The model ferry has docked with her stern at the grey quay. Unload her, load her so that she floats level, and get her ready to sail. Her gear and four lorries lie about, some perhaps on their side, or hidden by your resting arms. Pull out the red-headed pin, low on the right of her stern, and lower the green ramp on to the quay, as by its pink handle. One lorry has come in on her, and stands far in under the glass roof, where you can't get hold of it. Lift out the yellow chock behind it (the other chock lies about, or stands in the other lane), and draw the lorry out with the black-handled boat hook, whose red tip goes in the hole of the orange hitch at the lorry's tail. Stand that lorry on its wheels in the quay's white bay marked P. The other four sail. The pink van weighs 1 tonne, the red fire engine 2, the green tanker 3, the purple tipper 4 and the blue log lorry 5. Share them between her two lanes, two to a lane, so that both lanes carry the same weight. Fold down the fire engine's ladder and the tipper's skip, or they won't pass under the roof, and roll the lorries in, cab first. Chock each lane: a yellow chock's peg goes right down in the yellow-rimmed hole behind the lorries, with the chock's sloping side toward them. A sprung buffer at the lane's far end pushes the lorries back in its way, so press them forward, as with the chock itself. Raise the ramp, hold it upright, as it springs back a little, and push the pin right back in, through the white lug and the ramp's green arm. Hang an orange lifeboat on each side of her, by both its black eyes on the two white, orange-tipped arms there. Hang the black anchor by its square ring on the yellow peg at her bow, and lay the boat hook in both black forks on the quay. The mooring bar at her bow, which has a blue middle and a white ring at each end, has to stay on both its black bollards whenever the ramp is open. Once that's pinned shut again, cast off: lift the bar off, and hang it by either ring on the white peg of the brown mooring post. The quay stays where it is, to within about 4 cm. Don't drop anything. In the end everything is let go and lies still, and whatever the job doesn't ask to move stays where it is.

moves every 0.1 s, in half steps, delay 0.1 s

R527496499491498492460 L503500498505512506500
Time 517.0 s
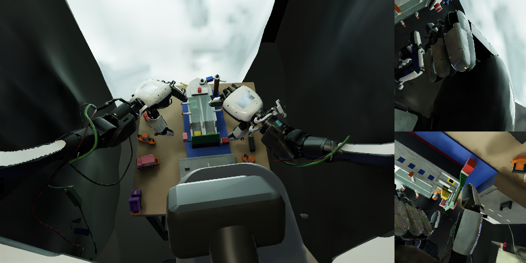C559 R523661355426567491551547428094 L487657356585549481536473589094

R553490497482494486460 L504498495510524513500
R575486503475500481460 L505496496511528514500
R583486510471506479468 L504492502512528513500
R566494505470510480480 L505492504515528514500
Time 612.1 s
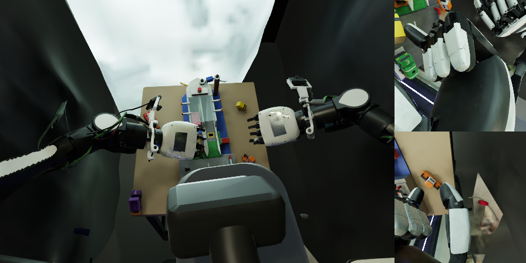C559 R555656335501597475600501509028 L493658329505599485600494493018

L538496501471490505490
L539502498468490504490
L540506497468490504490
L540514497468490504490
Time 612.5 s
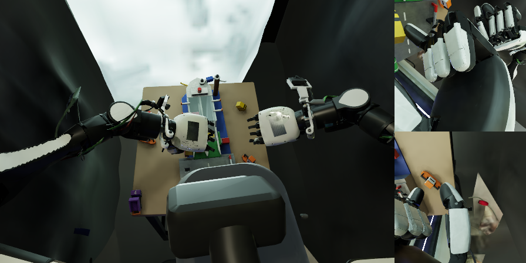C559 R555656335501597475600501509028 L499659327503591460600498504018

L539520495466490505490
L536528498466492505490
L534534502466492505490
L523536510480494503490
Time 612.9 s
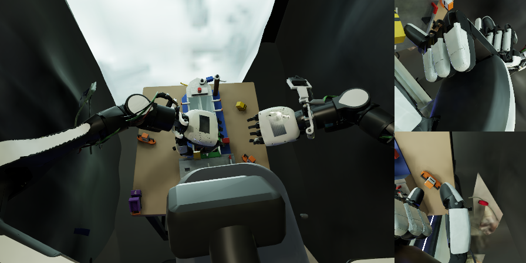C559 R555656335501597475600501509028 L504662326504581442599503510018

L513536520494500502490
L504522535
L497510550
L496502558
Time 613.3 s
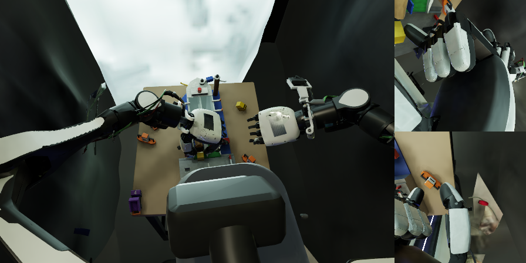C559 R555656335501597475600501509028 L506667330503577436599504510018

L494500562
L499500541
L501500532499498498490
L502500529496500495490
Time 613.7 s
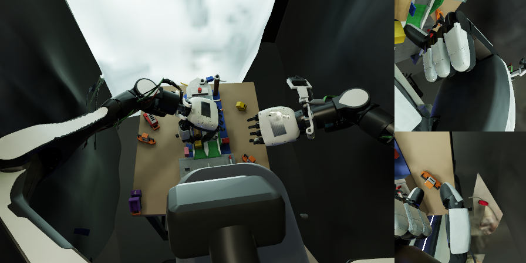C559 R555656335501597475600501509028 L504667339504577437599505511018

L502500529
L499502526492498493490
L500502520489500488490
L499504518489500488490
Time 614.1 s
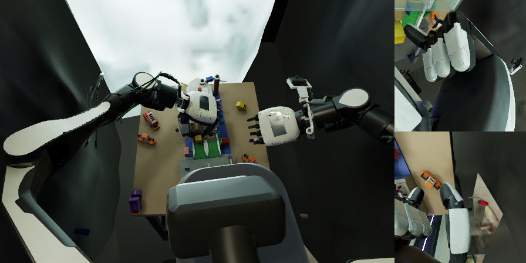C559 R555656335501597475600501509028 L505666344509574433599498511018

L495506516487500490490
L495504516486500488490
L496504518488500487490
L498506511492498493490
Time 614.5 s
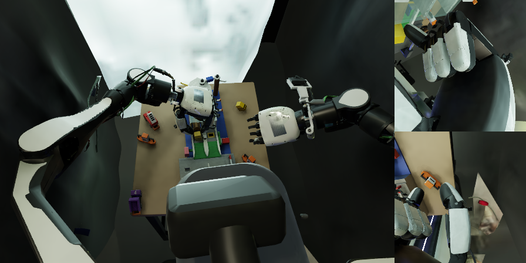C559 R555656335501597475600501509028 L503666347514568428599492511018

L501506504
L501506502
L501504502
L500504503
